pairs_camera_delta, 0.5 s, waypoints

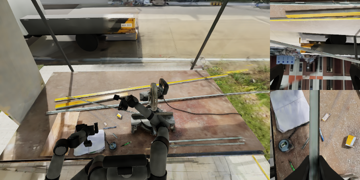R -134 160 1008, -61 57 55, 15 -60 79, 12. L -313 243 828, -4 -18 98, -100 9 -3, 89. Camera 1187, -1 -68 -73

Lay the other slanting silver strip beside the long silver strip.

R: position x=+130 y=-46 z=-102 rotation rx=-0.2 ry=-6.7 rz=+4.7 grip=-12
